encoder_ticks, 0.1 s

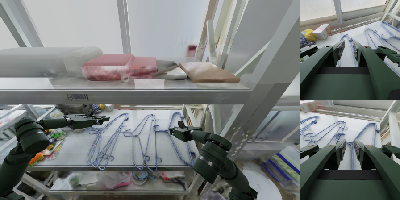R joints 131 -101 35 113 -6 -111 -138, 533 -144 126, 72 18 -67, 23 -97 0, 23. L joints -107 -72 117 -138 -19 87 -15, 600 290 152, 72 -41 -57, -49 -87 0, 26. Torso joints 246. Base. Camera 107 0 622, 83 0 -55, 0 -100 0
3539,895,2450,3338,1981,788,481,23,832,1234,3376,474,1833,3034,1873,26,246,0,0,2048

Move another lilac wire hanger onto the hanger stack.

3539,895,2450,3338,1981,788,481,24,832,1234,3376,474,1833,3034,1873,26,246,0,10,2048
